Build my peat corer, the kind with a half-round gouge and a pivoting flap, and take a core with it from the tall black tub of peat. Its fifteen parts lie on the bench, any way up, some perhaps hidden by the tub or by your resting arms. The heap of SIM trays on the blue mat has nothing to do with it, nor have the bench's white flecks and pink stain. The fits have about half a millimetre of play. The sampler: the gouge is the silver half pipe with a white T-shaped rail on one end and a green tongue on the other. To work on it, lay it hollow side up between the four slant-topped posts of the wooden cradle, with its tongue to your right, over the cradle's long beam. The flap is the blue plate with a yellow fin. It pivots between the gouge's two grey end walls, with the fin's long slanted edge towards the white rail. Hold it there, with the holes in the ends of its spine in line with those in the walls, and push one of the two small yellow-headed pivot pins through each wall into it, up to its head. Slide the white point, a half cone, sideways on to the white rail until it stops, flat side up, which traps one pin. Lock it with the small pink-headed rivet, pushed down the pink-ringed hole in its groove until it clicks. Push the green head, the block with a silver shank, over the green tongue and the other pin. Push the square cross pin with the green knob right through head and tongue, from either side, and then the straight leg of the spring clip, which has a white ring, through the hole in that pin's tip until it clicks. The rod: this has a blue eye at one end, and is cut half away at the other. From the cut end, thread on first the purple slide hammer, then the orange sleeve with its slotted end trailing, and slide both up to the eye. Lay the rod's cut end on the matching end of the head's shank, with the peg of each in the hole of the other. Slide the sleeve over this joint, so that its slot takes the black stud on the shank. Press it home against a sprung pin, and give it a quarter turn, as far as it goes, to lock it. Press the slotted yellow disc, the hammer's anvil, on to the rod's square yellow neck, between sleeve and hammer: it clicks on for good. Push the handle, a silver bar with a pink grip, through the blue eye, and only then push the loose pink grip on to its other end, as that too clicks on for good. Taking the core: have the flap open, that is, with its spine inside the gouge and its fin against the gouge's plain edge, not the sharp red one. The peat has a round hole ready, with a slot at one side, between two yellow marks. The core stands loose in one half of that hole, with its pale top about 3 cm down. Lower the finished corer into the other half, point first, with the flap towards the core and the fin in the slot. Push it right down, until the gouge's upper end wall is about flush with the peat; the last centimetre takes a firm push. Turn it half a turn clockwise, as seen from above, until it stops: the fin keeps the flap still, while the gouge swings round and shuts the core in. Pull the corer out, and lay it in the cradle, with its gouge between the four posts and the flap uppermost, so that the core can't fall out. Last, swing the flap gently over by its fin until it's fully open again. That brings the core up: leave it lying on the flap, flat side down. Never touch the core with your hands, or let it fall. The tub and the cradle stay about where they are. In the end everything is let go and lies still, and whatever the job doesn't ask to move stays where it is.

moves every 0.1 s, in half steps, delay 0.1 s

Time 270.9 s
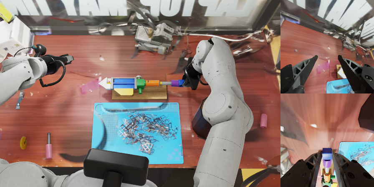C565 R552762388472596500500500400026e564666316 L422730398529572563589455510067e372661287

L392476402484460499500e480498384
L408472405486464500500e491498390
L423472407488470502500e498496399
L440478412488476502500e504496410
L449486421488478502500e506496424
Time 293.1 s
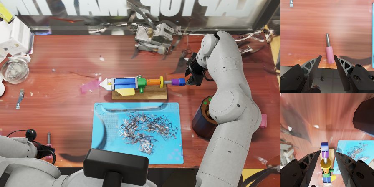C565 R555754388472596500500500400044e567660315 L406768312498597525600500509044e379630290

L512506474495488497500e493512491
L505502491e497504496
hold
hold
hold
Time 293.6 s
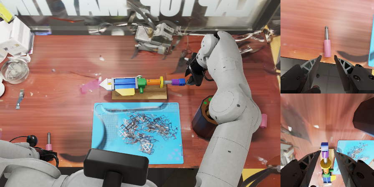C565 R555754388472596500500500400044e567660315 L407769309498597523599498514044e377634289

hold
L502512502498500498500e497512505
L503536508494496499500e488542512
L504556514490492500500e482564513
L505548509491494497500e485556506
L504524501e492526501
L502506498
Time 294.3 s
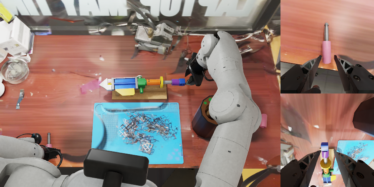C565 R555754388472596500500500400044e567660315 L408778311499598517598498518044e375641290

hold
hold
hold
L500500500500500500460
L500500500500500500460
L500500500500500500471
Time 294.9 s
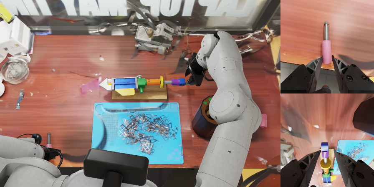C565 R555754388472596500500500400044e567660315 L408778311499598517598498518024e375640291

L500500500500500500477
L500500500500500500477
L500500500500500500477
L498456500
L498410498
L493432505
L491476507
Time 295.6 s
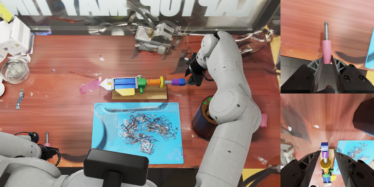C565 R555754388472596500500500400044e566660315 L408767311499599517598498518024e379631292

L496498503
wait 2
R486498504e492506503
R463490512498502502500e481512507
R454488515497504505500e475514510
R471494511e483510507
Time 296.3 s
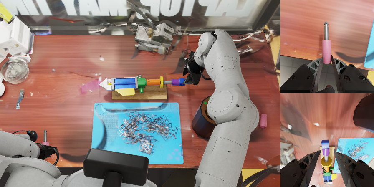C565 R550752389471596499499498400044e565661316 L408767311499599517598498518024e381628292

R492500503
hold
hold
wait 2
R490508500498498500500e490512504
R472524492494494501500e477534508
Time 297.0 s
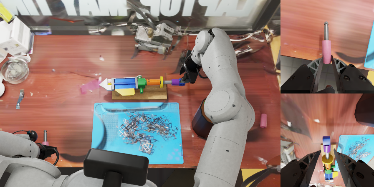C565 R549753390471596498499498400044e563663317 L408767311499599517598498518024e381628292

R466530487492494501500e473540506
R479518493e484524504
R494504501
hold
hold
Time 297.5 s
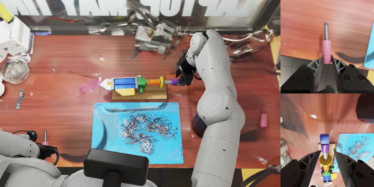C565 R545757388471595495501495400044e559668318 L408767311499599517598498518024e381628292

hold
hold
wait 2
R498504498496498501500
R498508498492498499500
R498512500
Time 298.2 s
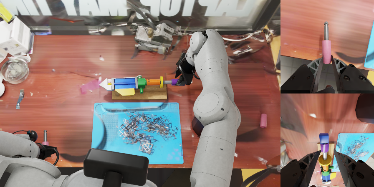C565 R544757387471595491503491400044e556671318 L408767311499599517598498518024e381628292

R500508502
R504500501
hold
hold
hold
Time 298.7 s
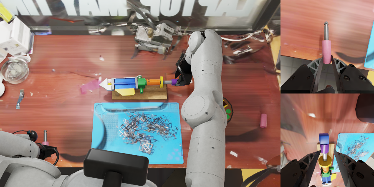C565 R544758388471595491502491400044e552675319 L408767311499599517598498518024e381628292

R500502502e504498499
R503508506504500499500e516492500
R506514511508498501500e532482497
R508520511512498500500e554470494
R507520509514500502500e573454491
R502512500513498504500e561460486
R495512497513498504500e548470486
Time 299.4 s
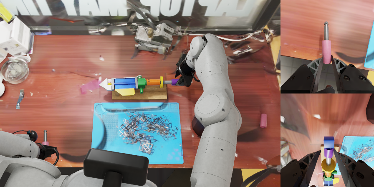C565 R544762391469595502503503400044e561670317 L408767311499599517598498518024e381628292

R495508493510498502500e546472485
R495504491509498503500e536476486
R493500495507500503500e523484490
R501500496e512492496
hold
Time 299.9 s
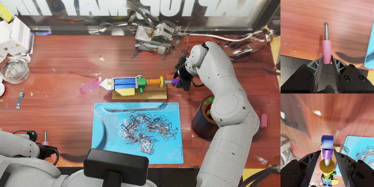C565 R543763390467594508503510401044e568665314 L408767311499599517598498518024e381628292

hold
R504500501
R504500501
hold
R502500502500500500460
R502500500500500500460
R500500498500500500471
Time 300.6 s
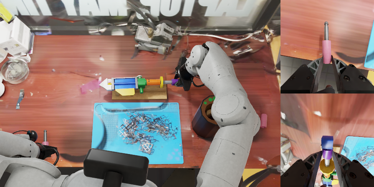C565 R544763390467594508503510401028e569665314 L408767311499599517598498518024e381628292

R500500498500500500473
R500500500500500500473
R500500500500500500473
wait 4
R499496496500502498490
R499492492501504496490
R499494492
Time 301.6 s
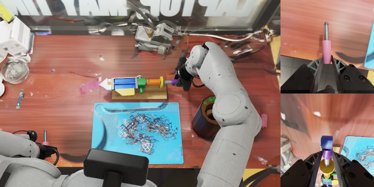C565 R544763389469595509501510401029e570664314 L408767311499599517598498518024e381628292

R499496492502502498490
R499498494501504496490
R499496494
hold
hold
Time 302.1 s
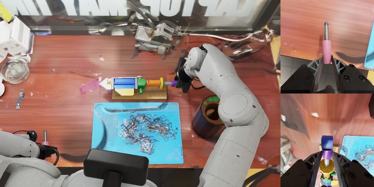C565 R543762388471595510500511401029e572661313 L408767311499599517598498518024e381628292

hold
hold
L501500506e500500502
L499498520502506502490e505498509
L498496537505512503490e514492522
L500494555509518503490e521490533
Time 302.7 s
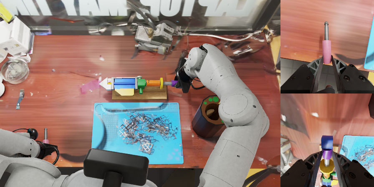C565 R543762388471595510500511401029e572660313 L408766314499598519599498515024e382628294

L509492569509524503490e529490542
L523494579509530503490e534492551
L544496586510536500490e540498561
L568502583508540497490e547504566
L595506576507542493490e552512571
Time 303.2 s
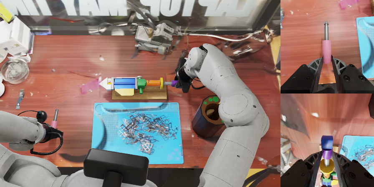C565 R543762388471595510500511401029e572660313 L417764337506596528599498486024e391627307

L622512566504544487490e556520572
L645516548501544484490e557530570
L662518527499544480490e557538566
L673518505496542476490e556544562
L672516489496538476490e553548554
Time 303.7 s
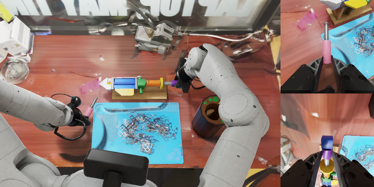C565 R543762388471595510500511401029e572660313 L455767350532592524585483449024e405633323

L666512474494534477490e548550547
L650506464492528477490e542548538
L624502462493522479490e535540529
L592500467494516485490e525532520
L553500480496508490490e514520512
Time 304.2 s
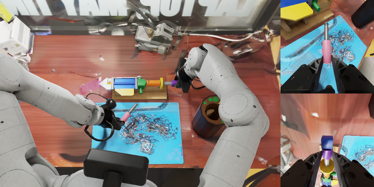C565 R543762388471595510500511401029e572660313 L490767343553584510566466433024e414642332

L523500490e505508505
L503500495
hold
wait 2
L508500499e502504502
L528502498499500494490e505516505
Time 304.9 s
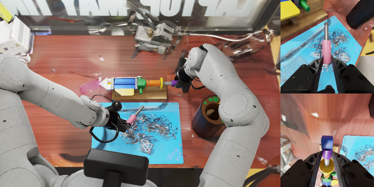C565 R543762388471595510500511401029e572660313 L493767342555583509564465432024e416646333

L553504492496502488490e508534511
L577506486492500485490e512550512
L600504482491498481490e516566514
L616500480488496476490e518578511
L626496478485494472490e519590507
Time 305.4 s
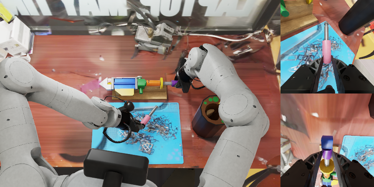C565 R543762388471595510500511401029e572660313 L514767340567574505559452435024e419658335

L629488482481488469490e518598501
L628482488479484467490e517604491
L617480498477480467490e516608483
L603480510475474469490e514608474
L584482521473470472490e511604466
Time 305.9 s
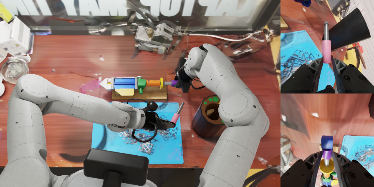C565 R543762388471595510500511401029e572660313 L545761341585553507550427453024e423682333

L564490533472468474490e510596458
L541500540470466476490e507588454
L523510545473468480490e505578453
L508518541475470484490e503566455
L497520535478474489490e502552461
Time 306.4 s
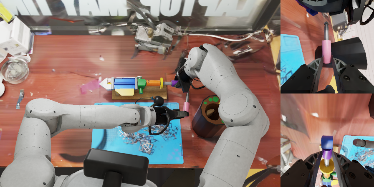C565 R543762388471595510500511401029e572660313 L555759353590539522542411485024e424701324

L494520525483482493490e501538469
L496514515489490496490e501522482
L499508504496496499490e501510492
hold
hold
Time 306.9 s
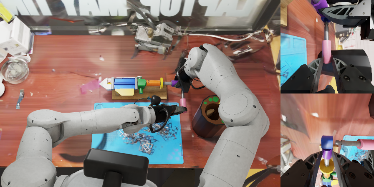C565 R543762388471595510500511401029e572660313 L554762357589538527540409496024e425708319

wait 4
L500500502
L499500504
L499500506
L499498508500498500490
L500496510
L501496508
